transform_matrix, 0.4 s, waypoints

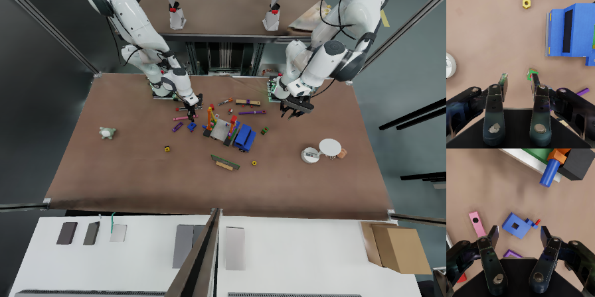R 328 -209 118, 25 5 -97, 97 0 25, 66. L 451 369 365, 19 -8 -98, -42 -91 0, 32. Camera 877 25 1053, -31 0 -95, -2 100 0
right matrix: -0.008 0.968 0.249 0.328 0.999 -0.005 0.049 -0.209 0.049 0.249 -0.967 0.118; gripper: 0.066
left matrix: 0.890 -0.417 0.186 0.451 -0.409 -0.909 -0.081 0.369 0.203 -0.004 -0.979 0.365; gripper: 0.032

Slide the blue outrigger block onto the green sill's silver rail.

right matrix: -0.452 0.866 0.215 0.326 0.879 0.474 -0.061 -0.215 -0.154 0.161 -0.975 0.099; gripper: 0.065
left matrix: 0.889 -0.418 0.187 0.451 -0.410 -0.909 -0.081 0.368 0.204 -0.004 -0.979 0.365
